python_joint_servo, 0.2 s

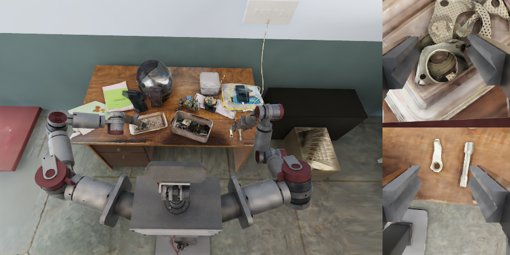R joints 143 -78 -79 -96 6 134 -1, 446 -332 123, 28 3 -96, 10 -100 0, 49. L joints 4 49 23 -98 -58 50 -72, 527 287 22, 38 -12 -92, -30 -96 0, 49. Camera -179 -34 1234, 50 -1 -87, 1 -100 2
right.servo_j([2.493, -1.368, -1.381, -1.683, 0.099, 2.331, -0.010])
right.gripper.move(0.049)
left.servo_j([0.074, 0.851, 0.405, -1.707, -1.017, 0.878, -1.251])
left.gripper.move(0.049)

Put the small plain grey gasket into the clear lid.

right.gripper.move(0.050)
left.servo_j([0.073, 0.851, 0.405, -1.706, -1.020, 0.878, -1.250])
left.gripper.move(0.057)
